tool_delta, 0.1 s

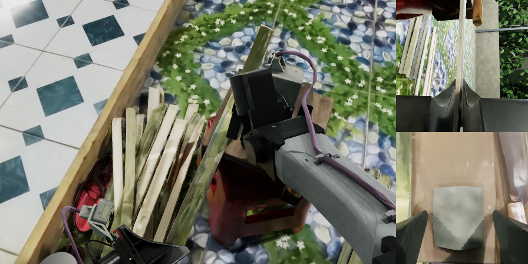R 135 588 361, 27 68 68, 93 -1 -36, 83. L -32 605 133, 79 10 61, 18 -98 -8, 5. Camera 602, 0 85 52, 100 0 0

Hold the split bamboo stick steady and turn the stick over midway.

R493500502501498499468 L504510498502498497495
